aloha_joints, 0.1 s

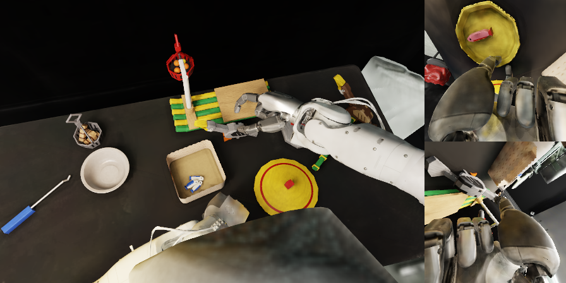R joints 69 -44 4 71 -73 -8 13, 540 -115 94, 6 75 -66, -100 9 1, 42, tips -58 -64 202, -54 -116 202, -28 -75 100, -8 -78 94, 10 -86 82. L joints 42 -31 14 111 -134 35 -28, 288 -38 14, -2 0 -100, 89 -46 -1, 19, tips -45 81 194, -44 109 193, -26 77 97, -6 80 93, 13 86 84. Camera 180 34 788, 41 -8 -91, -20 -98 0
[0.730, -0.540, 0.241, 1.929, -2.337, 0.612, -0.497, 0.19, -0.045, 0.081, 0.194, -0.044, 0.109, 0.193, -0.026, 0.077, 0.097, -0.006, 0.080, 0.093, 0.013, 0.086, 0.084, 1.204, -0.776, 0.062, 1.235, -1.271, -0.138, 0.222, 0.44, -0.058, -0.064, 0.202, -0.054, -0.116, 0.202, -0.028, -0.075, 0.100, -0.008, -0.078, 0.094, 0.010, -0.086, 0.082]

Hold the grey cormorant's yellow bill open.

[0.741, -0.558, 0.281, 2.008, -2.290, 0.684, -0.526, 0.22, -0.045, 0.082, 0.193, -0.043, 0.108, 0.193, -0.026, 0.077, 0.097, -0.006, 0.080, 0.093, 0.013, 0.086, 0.084, 1.204, -0.776, 0.062, 1.235, -1.271, -0.138, 0.222, 0.47, -0.058, -0.065, 0.202, -0.054, -0.115, 0.201, -0.028, -0.075, 0.100, -0.008, -0.078, 0.094, 0.010, -0.086, 0.082]
